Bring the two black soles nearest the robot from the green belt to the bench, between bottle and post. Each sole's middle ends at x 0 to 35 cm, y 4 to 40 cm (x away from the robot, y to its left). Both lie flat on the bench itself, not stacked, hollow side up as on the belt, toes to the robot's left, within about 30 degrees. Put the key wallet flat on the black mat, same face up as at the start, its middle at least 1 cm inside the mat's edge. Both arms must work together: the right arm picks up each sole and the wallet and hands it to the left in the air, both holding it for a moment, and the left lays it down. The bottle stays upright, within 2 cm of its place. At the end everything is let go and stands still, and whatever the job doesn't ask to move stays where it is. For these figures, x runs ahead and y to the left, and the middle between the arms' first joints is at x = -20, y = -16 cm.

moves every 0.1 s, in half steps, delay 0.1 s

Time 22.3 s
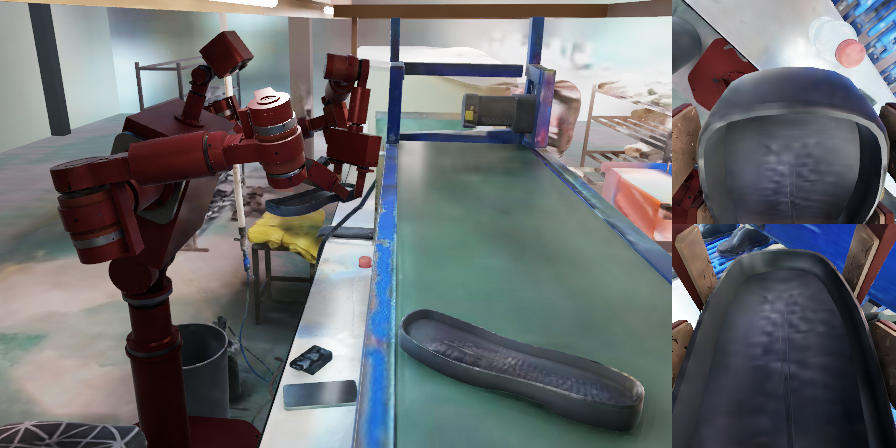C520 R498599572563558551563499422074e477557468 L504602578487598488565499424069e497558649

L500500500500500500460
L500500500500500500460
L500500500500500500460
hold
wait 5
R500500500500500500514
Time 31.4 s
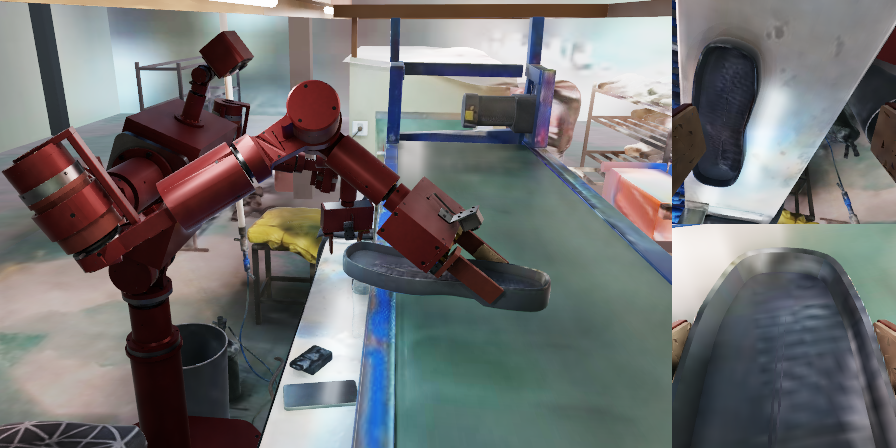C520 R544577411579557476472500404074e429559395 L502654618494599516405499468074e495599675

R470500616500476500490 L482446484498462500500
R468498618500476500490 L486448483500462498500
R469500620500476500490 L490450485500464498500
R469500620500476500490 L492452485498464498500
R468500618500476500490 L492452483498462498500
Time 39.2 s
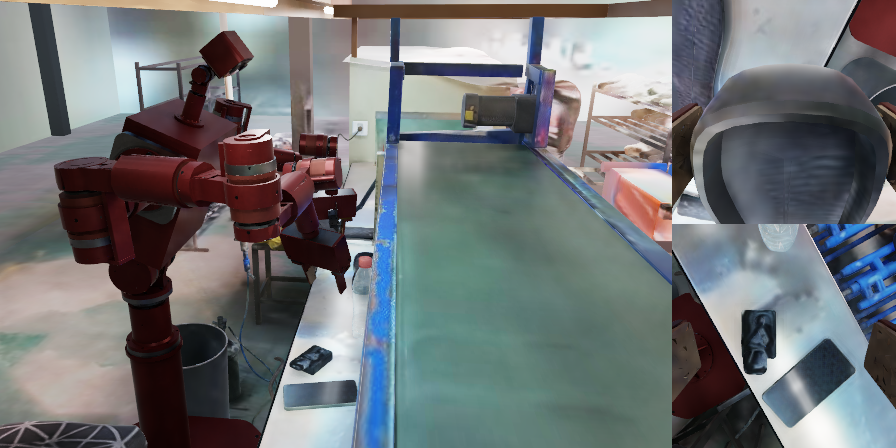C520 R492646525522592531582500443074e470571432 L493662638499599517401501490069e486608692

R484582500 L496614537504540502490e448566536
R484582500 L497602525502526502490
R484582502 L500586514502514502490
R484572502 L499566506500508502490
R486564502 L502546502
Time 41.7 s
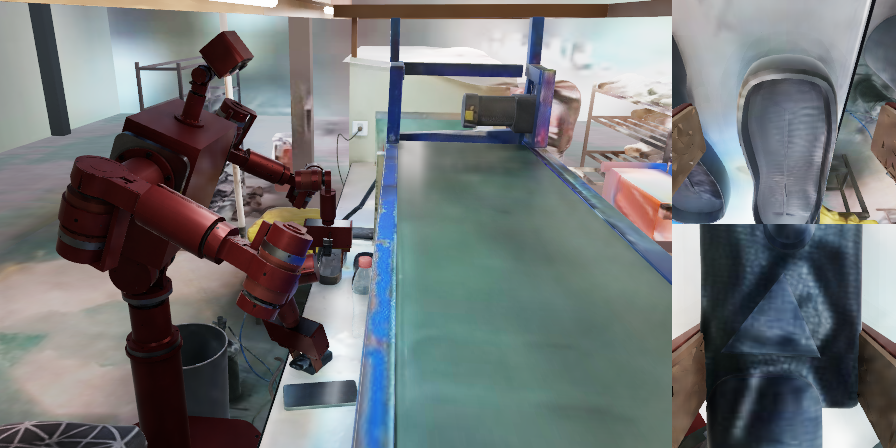C520 R482692528522593530581500442052e469600438 L493676639501598519400499509074e478621693

R500500500500500500460 L500482496e499506494
L500496498e494512497
hold
hold
hold
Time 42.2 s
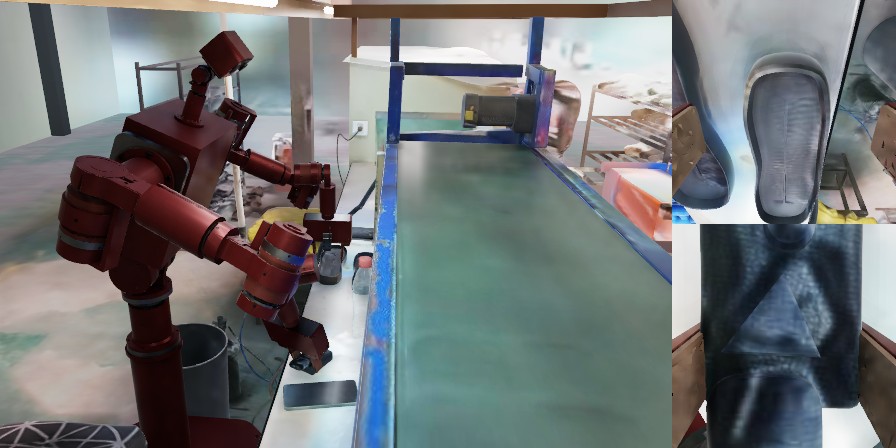C520 R482692528522593530581500442053e470599438 L493674639501598519400499508074e480620692

R497484494 L503482488494504501500
R495468490 L504464477490506501500
R500448502 L506442463486506503500
R503430514 L507426453484510504500
R508404519 L508412443480512504500
R511384523 L507402435477512507500e534470460
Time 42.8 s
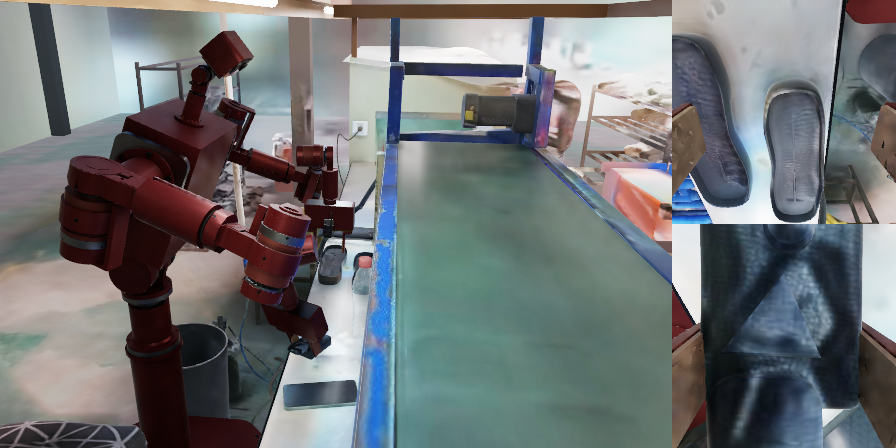C520 R482673530521593530582500442053e472587438 L494655626498600503402498517074e486614686

R508376521 L509400431477514507500e533466454
R506376519 L506400425474514505500
R504376520 L504404425476512505500
R504374518 L504406423477514507500
R510386541507496493490 L501408417477514507500
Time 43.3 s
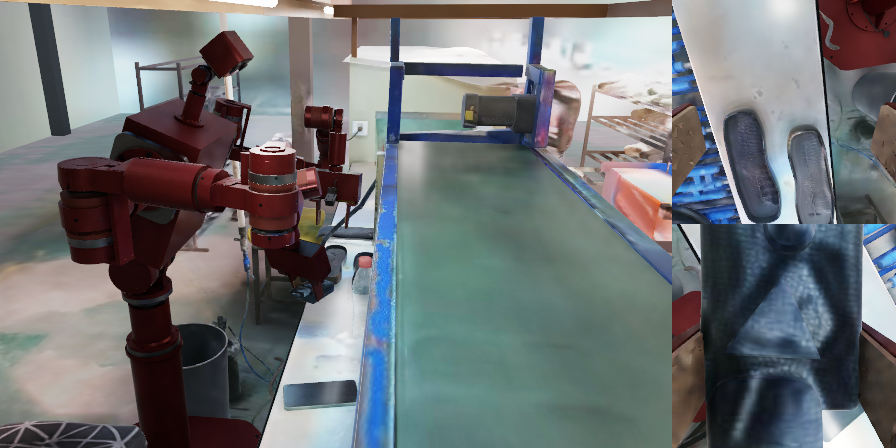C520 R483639536522592531582500442053e474570443 L496629606491598481405497530074e494603673

R515396567517492488490 L499412416477512507500
R522422594528488483490 L497416412476512505500
R526448612536484478490 L494420410476512505500
R523464600534486480490 L496434424480512504500
R519472584528488483490 L495446438484510504500
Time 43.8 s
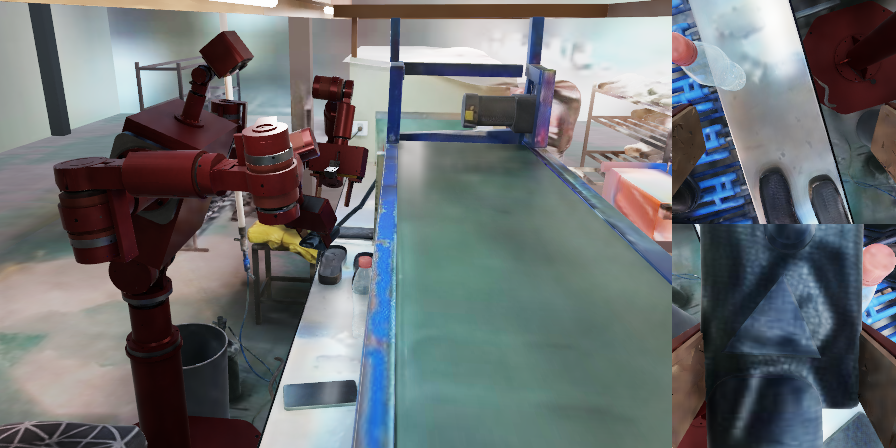C520 R489622561531576557588500452053e476567448 L495608584483591463409500541074e498593661

R513482563519492488490 L495460454488506503500
R509488545515494492490 L496472466492504503500
R504494522508496495490 L498486482
R500500504 L500496496
hold
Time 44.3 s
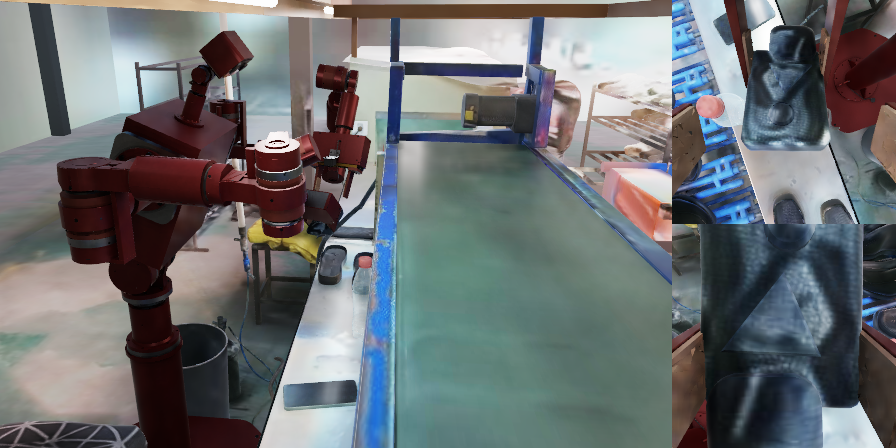C520 R490620569532568565590499456053e477572451 L494603578480589459410500544074e499591656

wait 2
L498520496
L497542492
L497550492
L495550492
L495540492
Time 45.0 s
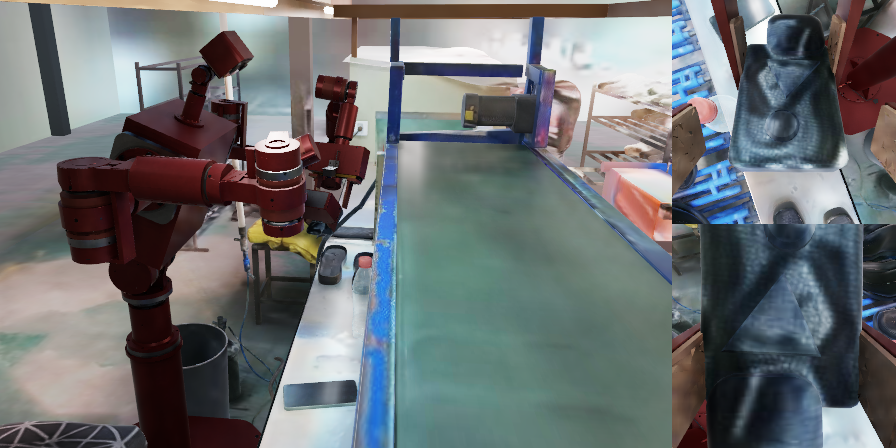C520 R490620569533568565590499456053e477572451 L493612576480589459410500544074e498595657

L497530494
L500514496498500500460
L500504500498500500460
L500500500500500500460
L500500500500500500460
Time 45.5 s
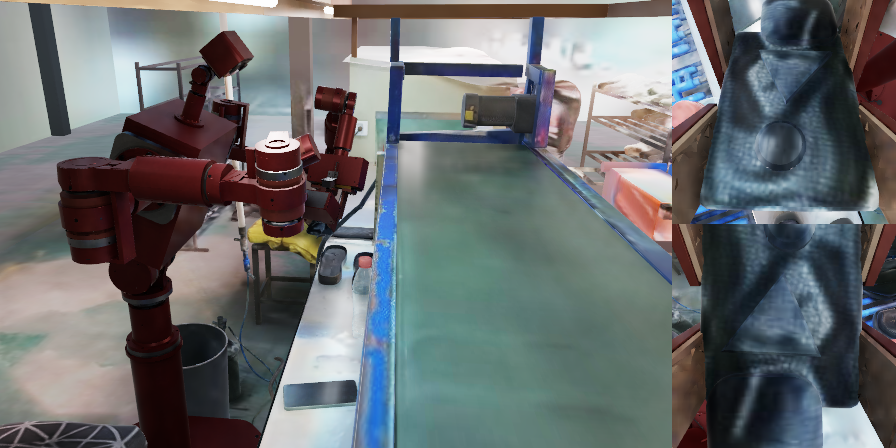C520 R490620569533569565590499456053e477572451 L493616575480588458410501544053e497599657

L500500500500500500460
L500500500500500500460
hold
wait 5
R500500500500500500523
R500500500500500500523
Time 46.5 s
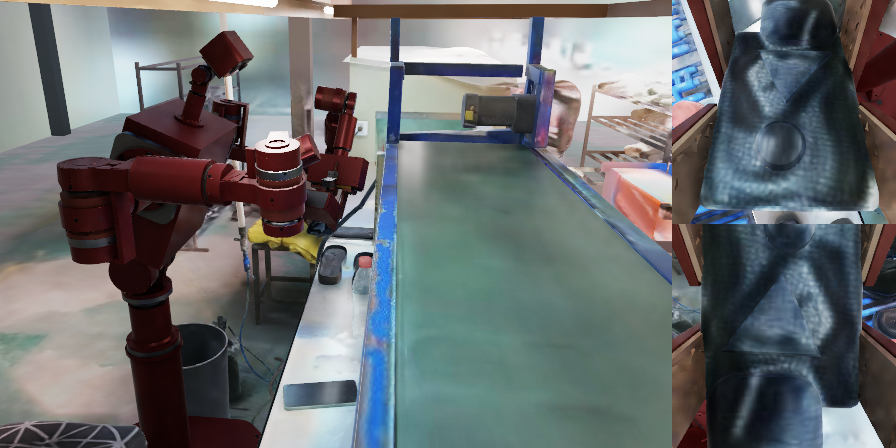C520 R490620569533569565590499456059e477572451 L493616575480588458410501544053e497599657

R500500500500500500515
hold
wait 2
R495490487
R487480473
R488468461 L504504520500492500490
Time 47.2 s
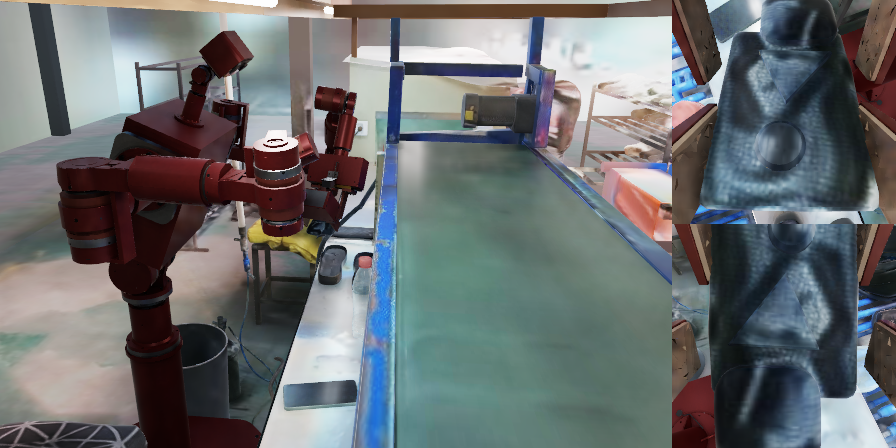C520 R489618567533568565590499456075e476570448 L493616575480588458410501544053e496601660

R489460451 L510506539498482500490
R499458452 L519510564498470500490
R507460455 L523514582496462500490
R506468465 L525518598496456500490
R505476473e483474472 L530520611496450502490
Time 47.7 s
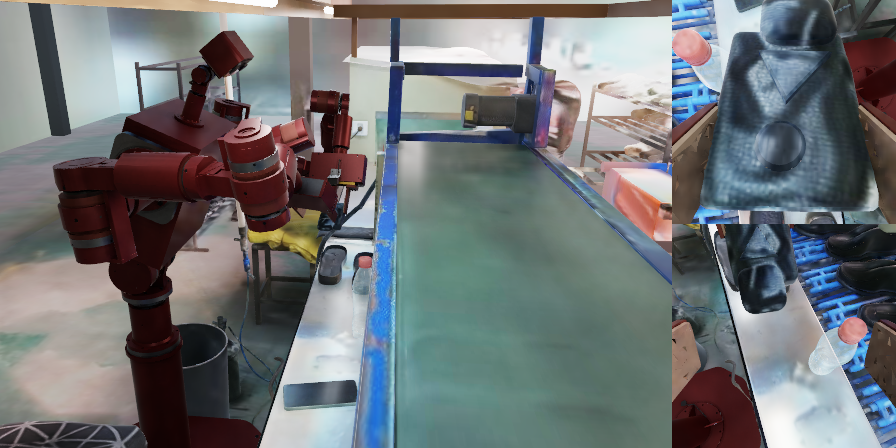C520 R488607554533568565590499456075e471563437 L499619596496587451401501511053e490608679

R504488485e488476483 L528518614494452501490
R502496496 L525518618494452499490
L519518619494456499490
L517518623496458500490
L513520623496460500490
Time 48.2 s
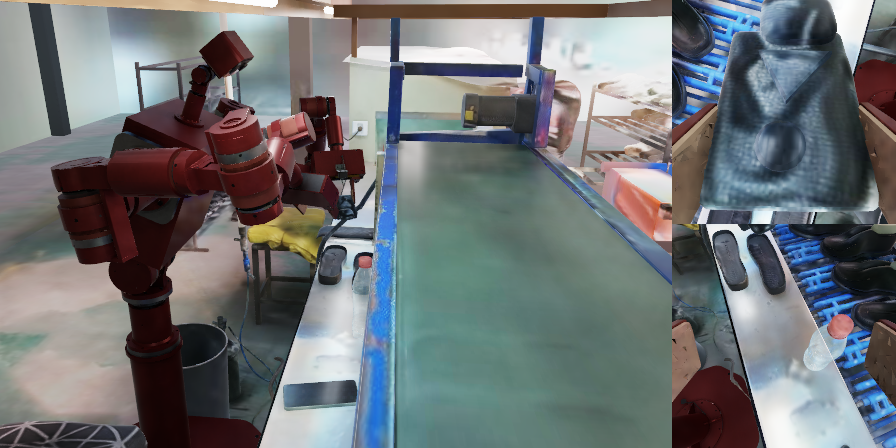C520 R489606553533568565590499456075e469560434 L504623626516585449404501472053e475617703

L511518622496464498490
L505516622494468497490e399528571
Re496482498 L501516623494470497490e392526564
Re494480499 L499516623496472498490
L495518623496474498490
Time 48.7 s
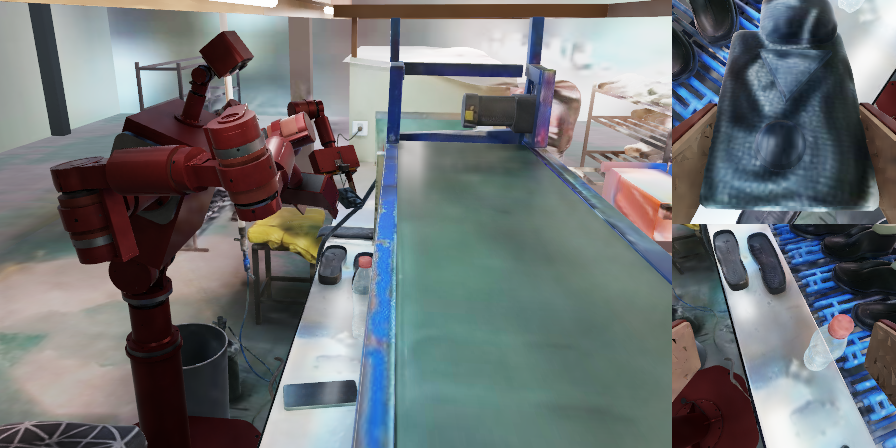C520 R489606553533568565590499456075e469559434 L506627658533581452417501445053e449623723

L497516621496474496490
L495516621496472498490
L495518621494472499490
L495518621494474497490
Re496484498 L495522621495474494490
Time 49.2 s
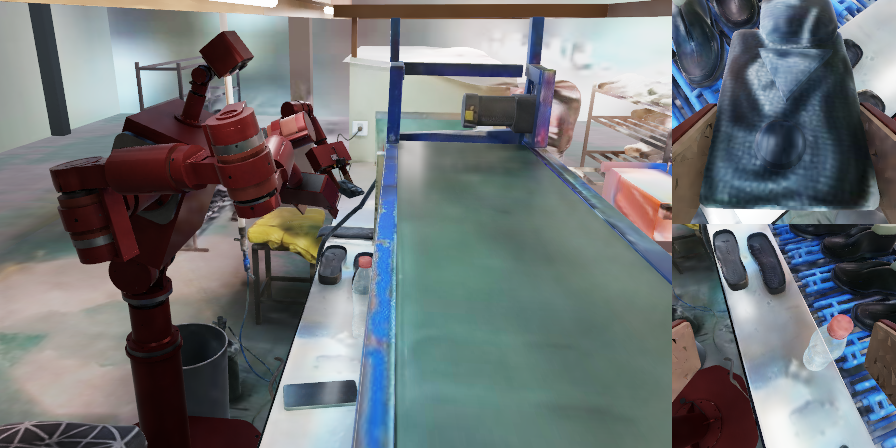C520 R489606553533568565590499456075e469557434 L505630692548577458433501426053e424627729

Re494482499 L497524619493472495490
L497528617493472495490
L497532617495472492490e475538473
L497536617493472491490e482542466
L498542613493472489490
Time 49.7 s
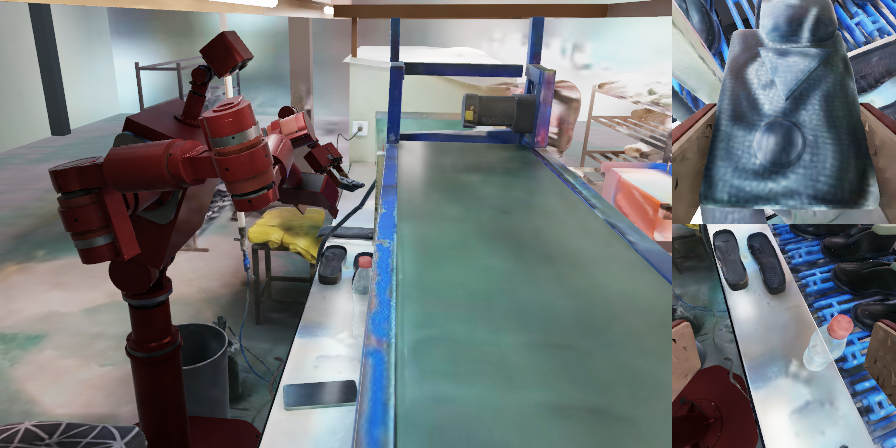C520 R489606553533568565590498456075e468555434 L505639727565570470457501410053e412636723

L498550609495470488490
Re496486500 L497558605495472488490
Re494482501 L499580585495478490490
L501598562495482492490
L501592532496488496490
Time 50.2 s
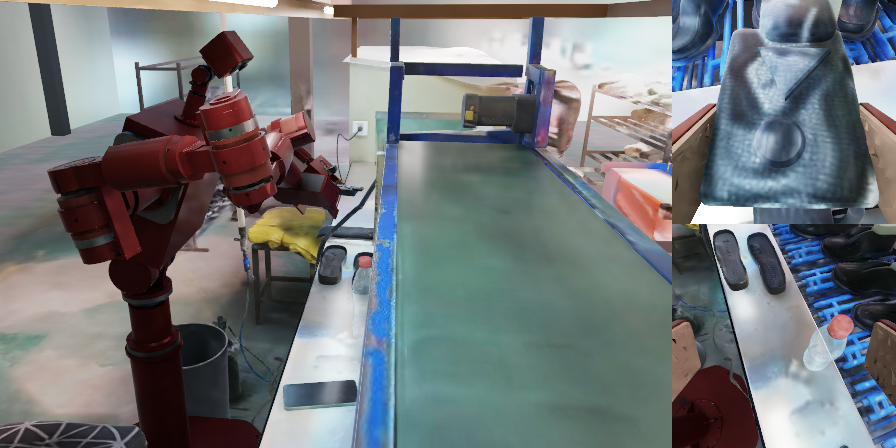C520 R489606553533568565590498456075e467553434 L505656750576562482476501403053e409644715

L503582508e508528463
L504560500e509522471
L504544498
L502522498
Re496490500 L500506500
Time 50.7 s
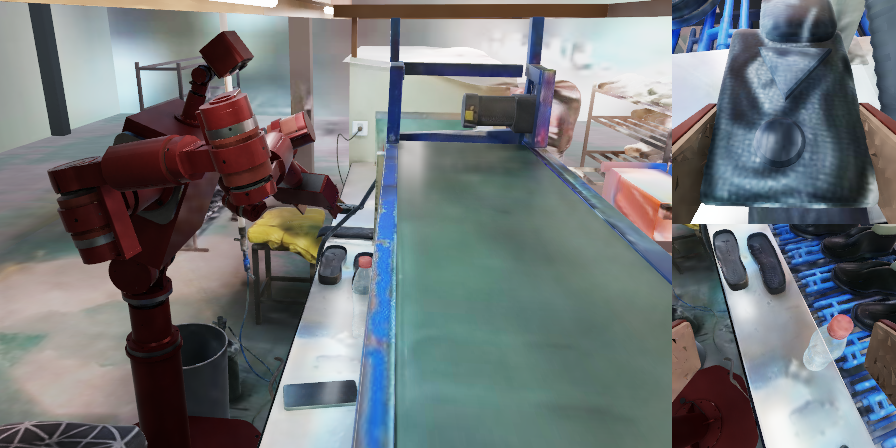C520 R489606553533568565590499456075e467553434 L505672750576562483478499402052e410649709

Re496490500
hold
hold
hold
L504518496
L507538489
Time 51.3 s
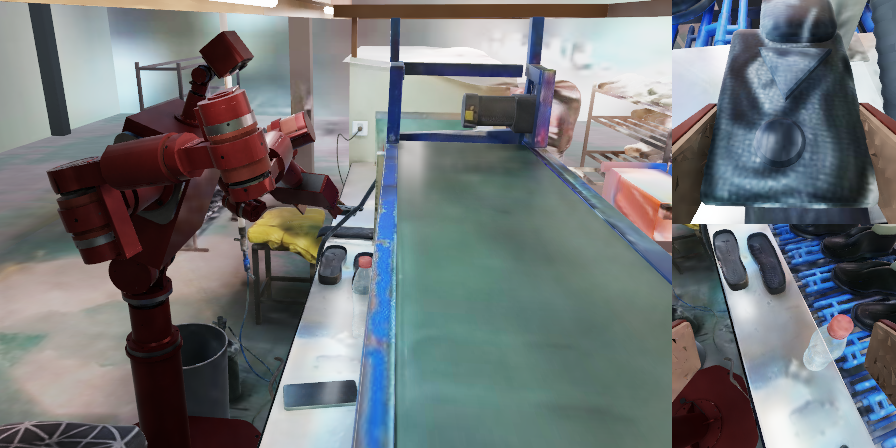C520 R489606553533568565590499456075e467552434 L506674750577562483479500402052e410650707

L507546489500500498490
L507548489
L505542491
L504530496
L502522498
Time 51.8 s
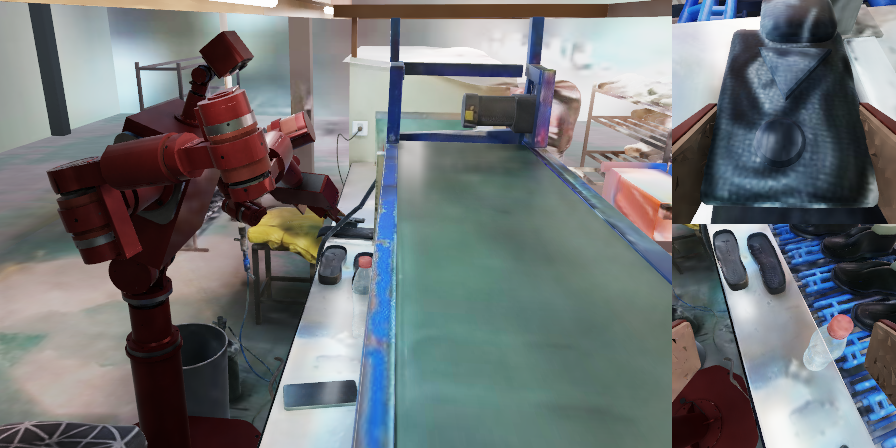C520 R489606553533568565590499456075e467552434 L507684748577561483478500402052e410652703

L500518498
L500510498500498500520
L500502500500498500520
L500500500500500500513
hold
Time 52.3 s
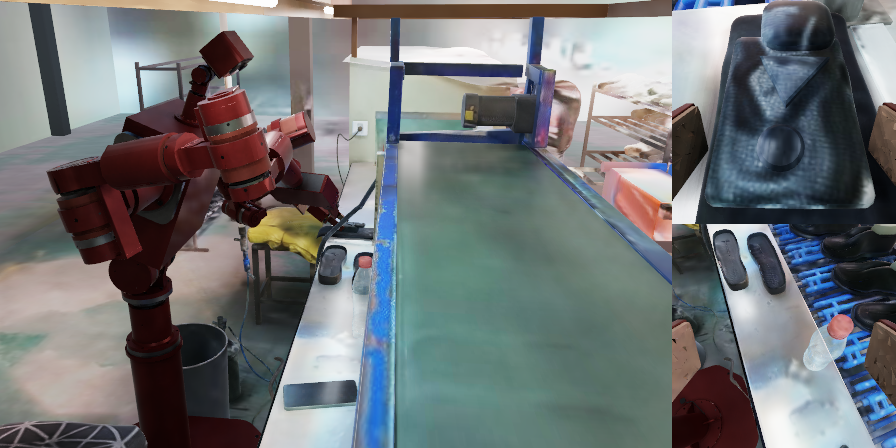C520 R489606553533568565590499456075e467552434 L507686748577561483479500402072e410653702

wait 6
L496488500
L490476503
L485464506
L483456506
L475446509
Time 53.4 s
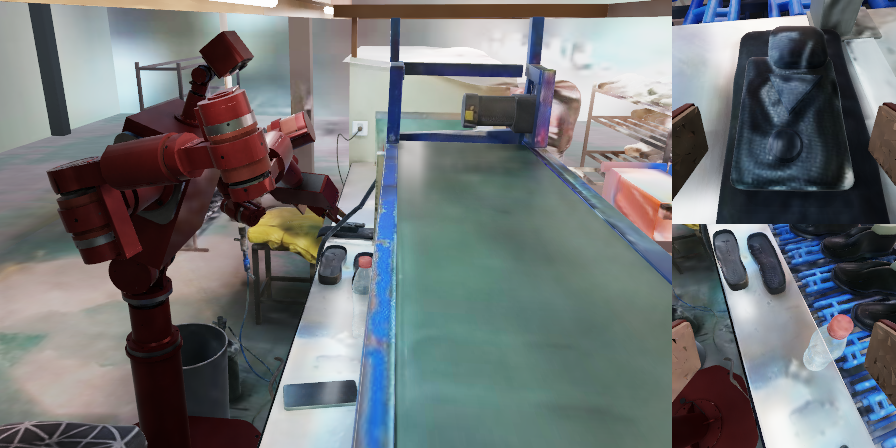C520 R489606553533568565590499456075e467552434 L504677749578561484479501402072e408651705

L469438513
L471442513
L475450511
L481462508
L485470506
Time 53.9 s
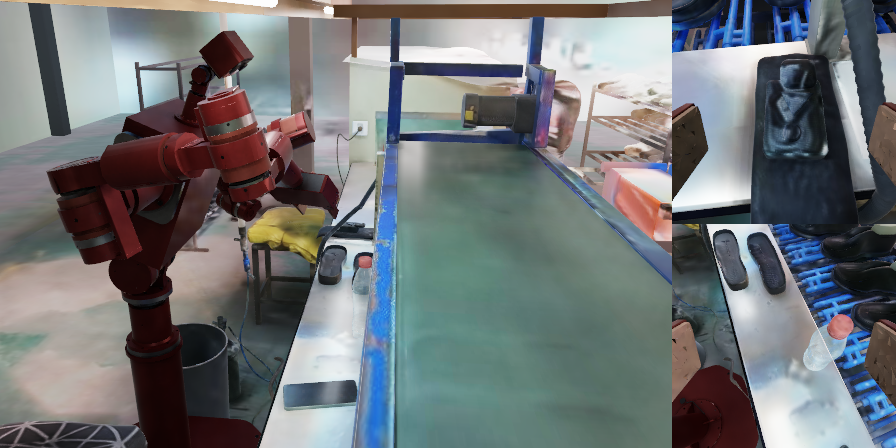C520 R489606553533568565590499456075e467552434 L498664752578561484479501402072e404648709

L492484503
L498496500
hold
hold
hold
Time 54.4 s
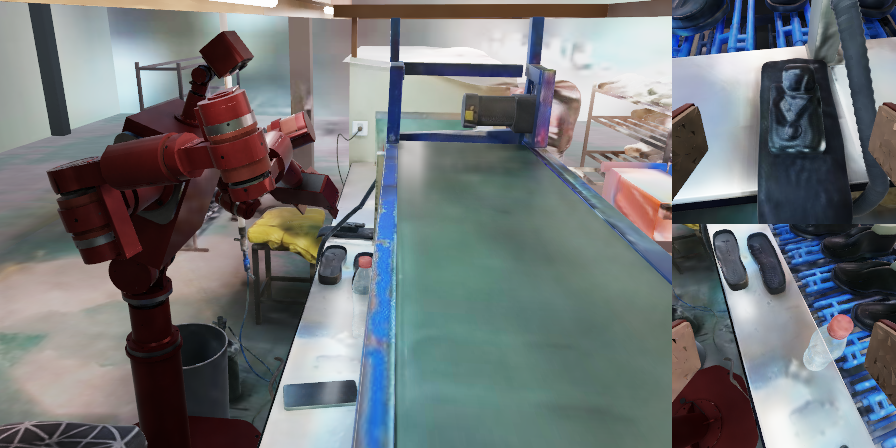C520 R489606553533568565590499456075e467552434 L497662752578561484479501402072e404647710

hold
hold
hold
hold
hold
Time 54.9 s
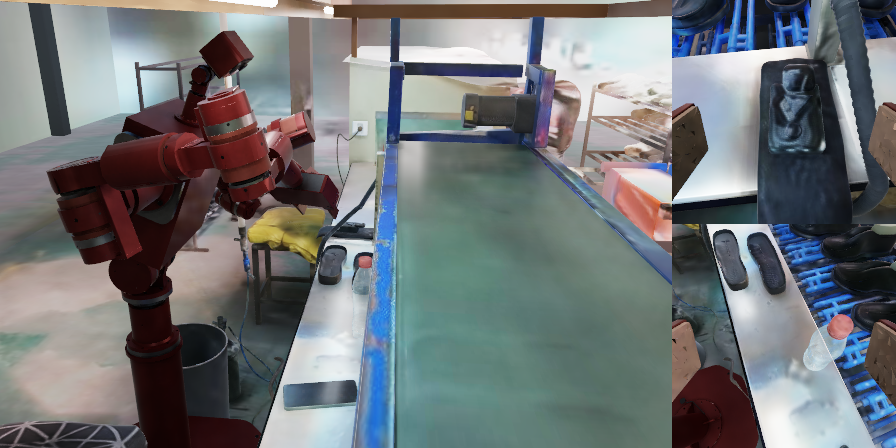C520 R489606553533568565590499456075e467552434 L497662752578561484479501402072e403647710

hold
hold
hold
hold
hold
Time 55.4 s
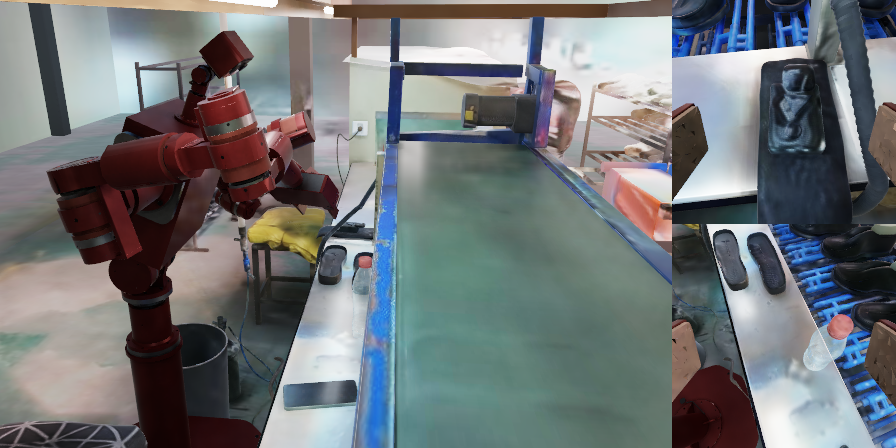C520 R489606553533568565590499456075e467552434 L497662752578561484479501402072e403647710

done
